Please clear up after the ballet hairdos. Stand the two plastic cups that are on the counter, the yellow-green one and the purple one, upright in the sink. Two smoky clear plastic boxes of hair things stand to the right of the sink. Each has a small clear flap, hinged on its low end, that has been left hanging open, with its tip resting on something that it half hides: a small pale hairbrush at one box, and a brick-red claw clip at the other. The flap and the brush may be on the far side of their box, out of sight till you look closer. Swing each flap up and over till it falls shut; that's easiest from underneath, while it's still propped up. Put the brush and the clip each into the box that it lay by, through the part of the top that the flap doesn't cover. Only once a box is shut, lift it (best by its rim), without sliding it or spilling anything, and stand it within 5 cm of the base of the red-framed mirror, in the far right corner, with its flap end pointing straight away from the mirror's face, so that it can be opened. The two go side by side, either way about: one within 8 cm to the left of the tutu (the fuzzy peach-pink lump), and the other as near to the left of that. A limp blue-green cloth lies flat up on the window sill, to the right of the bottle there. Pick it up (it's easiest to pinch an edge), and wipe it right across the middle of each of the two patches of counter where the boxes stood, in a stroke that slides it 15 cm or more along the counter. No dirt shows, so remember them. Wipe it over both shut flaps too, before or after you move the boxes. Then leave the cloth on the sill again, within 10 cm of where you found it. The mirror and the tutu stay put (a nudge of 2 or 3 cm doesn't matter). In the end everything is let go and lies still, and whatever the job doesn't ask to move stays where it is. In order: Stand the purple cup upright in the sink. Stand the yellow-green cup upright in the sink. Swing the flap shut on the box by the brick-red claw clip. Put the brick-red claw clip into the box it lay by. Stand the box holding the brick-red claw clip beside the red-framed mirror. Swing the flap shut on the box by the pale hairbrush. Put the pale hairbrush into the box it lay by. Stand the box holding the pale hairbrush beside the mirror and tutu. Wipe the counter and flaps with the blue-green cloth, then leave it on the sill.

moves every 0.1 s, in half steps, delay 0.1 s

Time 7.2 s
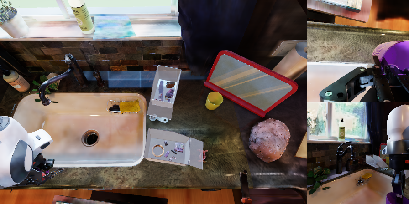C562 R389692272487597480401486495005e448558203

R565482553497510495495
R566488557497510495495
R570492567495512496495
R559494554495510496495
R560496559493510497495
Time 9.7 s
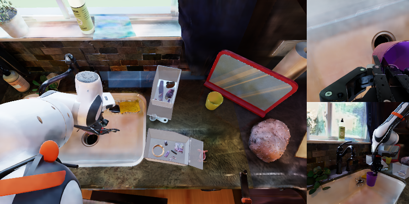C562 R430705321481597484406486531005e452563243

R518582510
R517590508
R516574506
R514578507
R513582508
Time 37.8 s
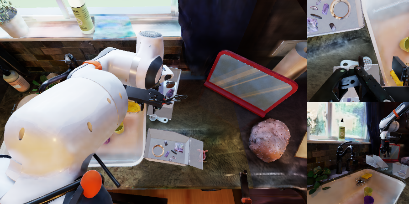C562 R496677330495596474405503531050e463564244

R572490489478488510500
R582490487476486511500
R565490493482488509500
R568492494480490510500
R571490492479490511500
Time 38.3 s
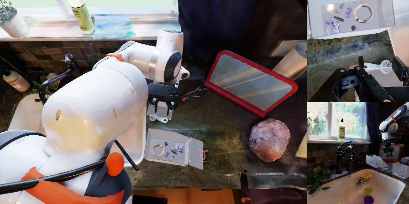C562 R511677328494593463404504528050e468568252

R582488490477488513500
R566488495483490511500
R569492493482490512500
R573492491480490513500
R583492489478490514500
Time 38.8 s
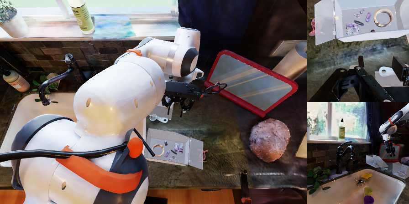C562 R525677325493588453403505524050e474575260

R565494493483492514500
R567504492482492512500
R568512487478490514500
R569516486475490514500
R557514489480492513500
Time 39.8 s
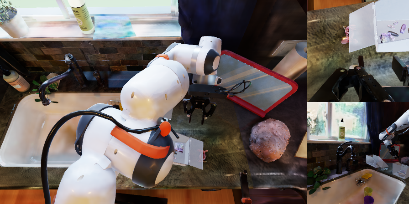C562 R547685319491575435402504518050e486594274

R513502494493496512500
R510500493493496512500
R509500492493498512500
R509500492495498510500
R509500492495498510500
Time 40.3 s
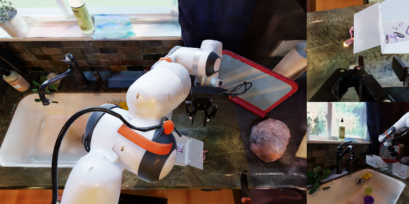C562 R550688317491572431402504517050e488599276

R504496495496498512500
R499492496498498511500
R499488498498498511500
R496486498499498510500
R496486498499498510500
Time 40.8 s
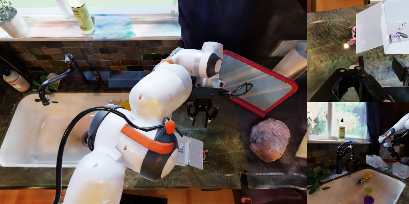C562 R552690317491571430402504517050e489601277

R496488498499498510500
R496490498499498510500
R496496501500500507500
R495500503
R495504503
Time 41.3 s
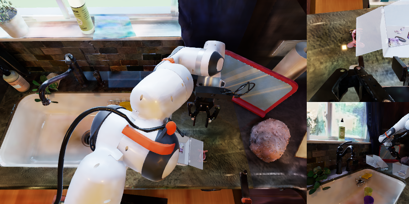C562 R552688316489570429401501516050e490602277

R495504503
R495502503
R497500502
hold
hold
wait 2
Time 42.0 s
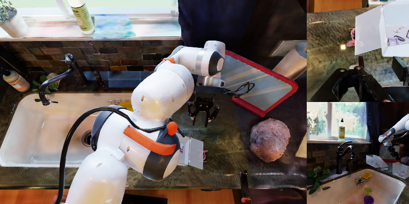C562 R551688317489570430401500516050e490603277

R498530494502500499460
R498558487502500499460
R500568486502500499460
R501586480501500497463
R502594477501500497472
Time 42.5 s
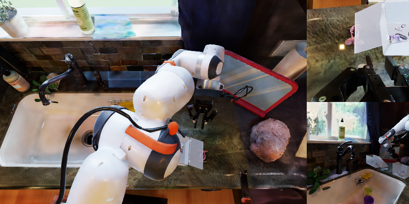C562 R551694315488570430401499516023e491604278

R502602477502500496481
R498576482502500496490
R496562472
R494550461
R492534451
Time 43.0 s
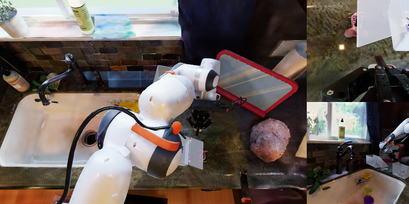C562 R552708312488569429401498515000e492608279

R489518440
R500488445
R514464455504500495500
R529446467503498493500
R537440473503496493500
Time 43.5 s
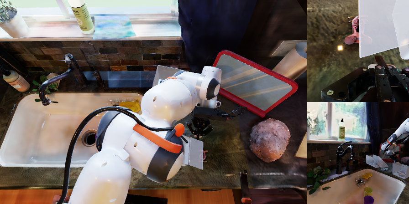C562 R552711305486569430402498518000e492604277

R537432476502496496500
R532426476499494498500
R511414481496494498500
R491408487496494498500
R463408495496494498500
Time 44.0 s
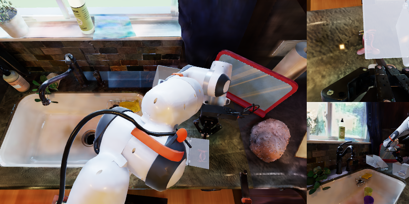C562 R557700304486571431402498519000e492599273

R443410497498494497500
R422428498498494497500
R406444495498494497500
R421466489495496496500
R437472488502498496500
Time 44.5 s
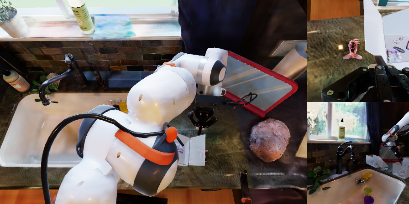C562 R548687307487571431401498517000e487591271

R453472490509500496500
R497472481526500495500
R534476475540500495500
R550496453547500495500
R554516429551500498500
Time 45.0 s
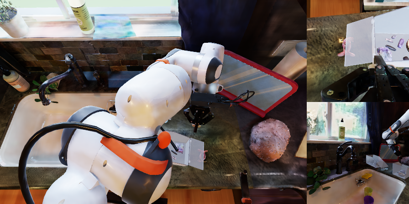C562 R546682308489578439401498516000e484583265

R536526424542500499500
R522542424538498499500
R512552430537496498500
R507556438535496499500
R499544451528496499500
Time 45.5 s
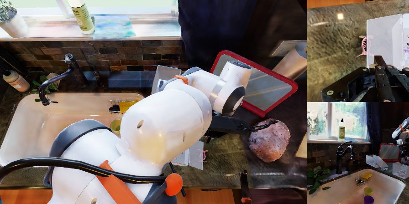C562 R557688298489591459401496516000e485574253

R491540465519496500500
R486538478513496498500
R483540489511496498500
R485538491508496497500
R487534492508496497500
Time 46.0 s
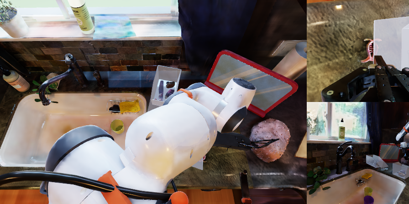C562 R559695293489594467402494516000e485572249

R490532492506496498500
R493530493506496498500
R494530494506496498500
R496532493506496498500
R496528493504496499500
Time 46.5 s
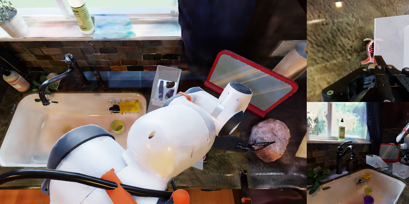C562 R558699293489594468401494516000e485573250

R496522493
R496518493
R497512495505496497500
R497510495505496497500
R495510496503496498500
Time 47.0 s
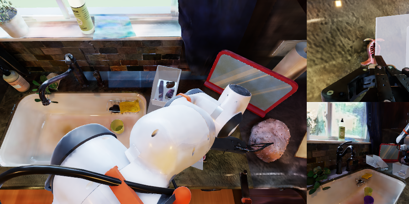C562 R558701292489594468401494516000e486573250

R494510494
R493508493
R494504494
R497498495
R498494497
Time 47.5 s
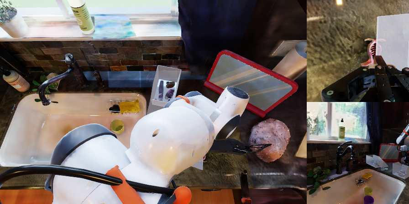C562 R558703292490595469401494514000e486573250

R497492499
R498492501
R498496501
hold
hold
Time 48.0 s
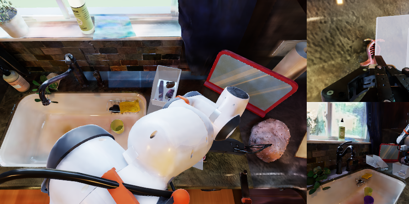C562 R557702292491595470401495514000e485573250

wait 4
R500490526487502502500
R499480553474502500500
R500476581461504502500
R505480602452504500500
R511492591457502500500
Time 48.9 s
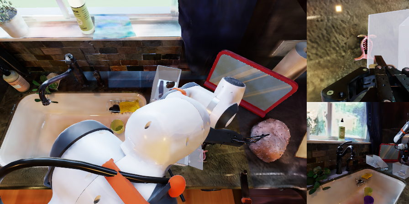C562 R555698297489591461401494515000e485576255

R514518587454504499500
R513536582450504500500
R516538568457504500500
R512562547463504498500
R505580523470504498500
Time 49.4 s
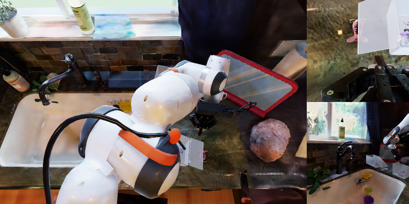C562 R552699311488579440401497516000e489593271

R502578503475504498500
R499558477482504498500
R498536456487504499500
R494514444492504498500
R493502435
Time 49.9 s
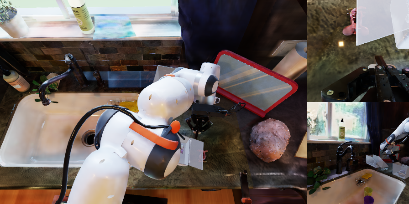C562 R551712309487571431401498517000e491605278

R508482447
R520462461
R534446475
R541438483
R531426485
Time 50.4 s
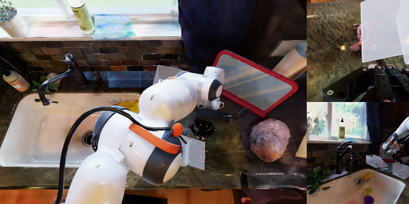C562 R555708303487571430402500518000e491601276

R518416488
R492410495
R471408502
R445418507
R424428509
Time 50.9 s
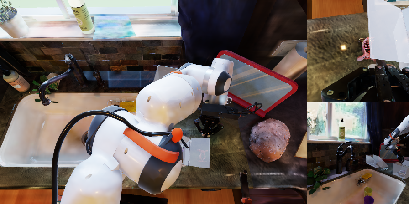C562 R556694302487572431402500519000e490595272

R435452502
R422468501
R413478499
R427484495
R418484499
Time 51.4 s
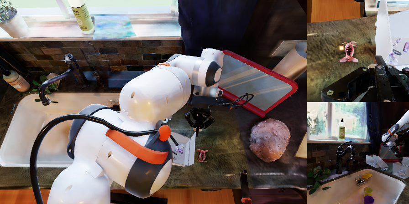C562 R545687306488571431401499516000e484588270

R410484501
R425486499
R472476501510504501500
R522466500522504500500
R532470498522504500500
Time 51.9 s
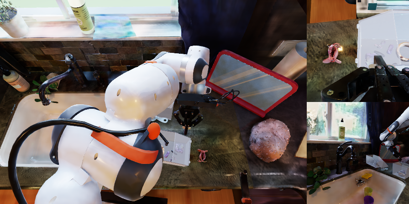C562 R535684307490571431401500515000e479583268

R552480485532502501500
R563492476539500501500
R547500477533500503500
R541514461533500503500
R535526451535500503500
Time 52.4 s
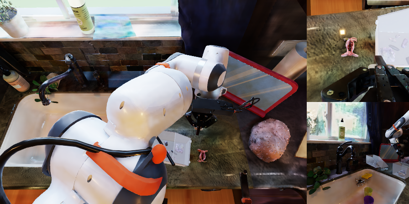C562 R547681305491583445401499515000e481577260

R529534450533498503500
R528546444533498503500
R524550446533498503500
R522552453530498502500
R513540465524500504500
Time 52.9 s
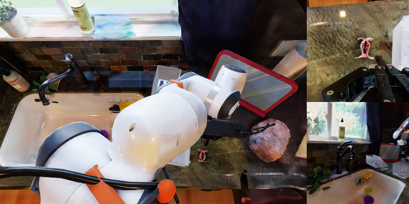C562 R556689296492592461401497513000e482572251

R502536482516500502500
R495534496511500502500
R493534504508500502500
R494534506508500502500
R497530507506500501500
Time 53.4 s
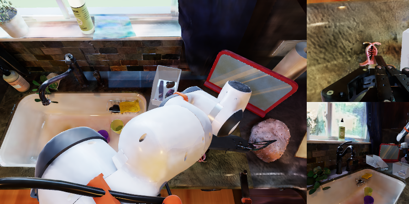C562 R557696291492594468401495512000e483571248

R499530506
R502530506
R503530508
R504530507
R504526507
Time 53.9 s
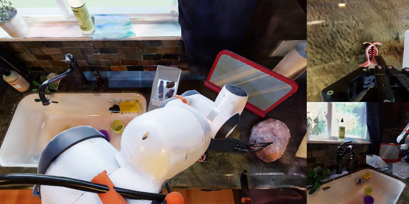C562 R557699291492594468401496512000e483571249

R504520507
R503514508
R504510509
R504508509
R504508507
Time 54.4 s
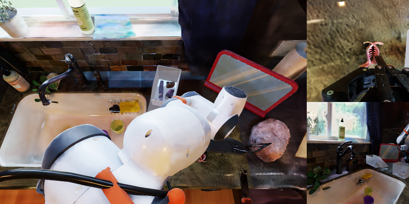C562 R557701291492595469401495512000e484572250

R503506505
R503504505
R503502505
R503498505
R503498505
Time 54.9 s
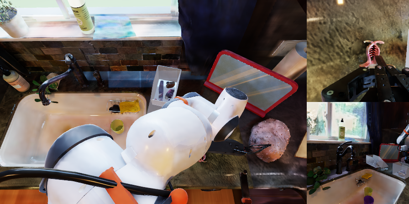C562 R557702291491595470401495512000e484572250

hold
hold
hold
hold
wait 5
R498498497500500500540
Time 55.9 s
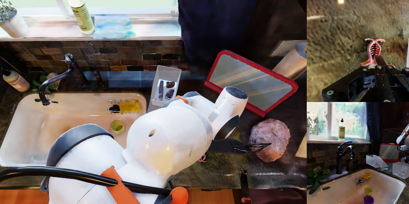C562 R557702292491595470401495512000e485573250

R498498497500500500540
R498498497500500500540
R498498497500500500536
R497514492500500500527
R495528489500500500518
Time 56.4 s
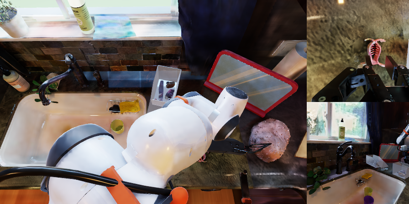C562 R557702292491595470401495512033e485573250

R494534487500500500510
R494540487
R496540491
R497536492
R498532494
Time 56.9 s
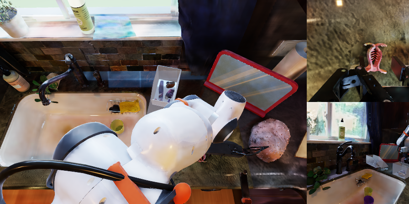C562 R557707290490594468401494513048e486574251

R499528496
R499526496
R499526496
R498522497
R499518498
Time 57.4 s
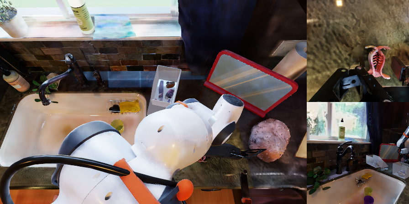C562 R556711288490594468401494513048e487575252

R498514501
R499510503
R499508503
R499508503
R498508501
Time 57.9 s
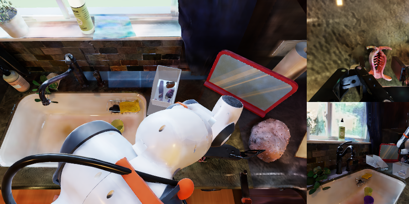C562 R557712288491594469401494513048e487575253

R497504499
hold
hold
R498496501
R498496501
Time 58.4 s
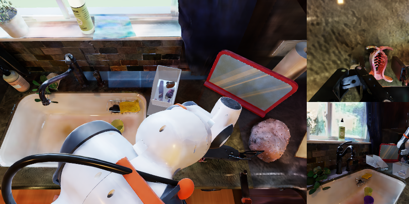C562 R556713288491595470401495512048e487575253

R498496501
R500496500
R500496500
R497496499
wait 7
R500500500500502500460
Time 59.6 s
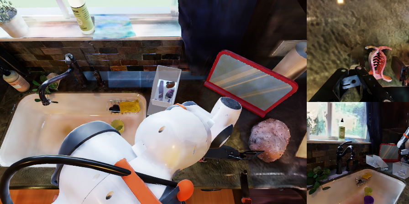C562 R556713288491595470401495512048e487575252

R502500499500502500460
R502500499500502500460
R502500499500502500465
R502500499500502500474
R502500499500500500480
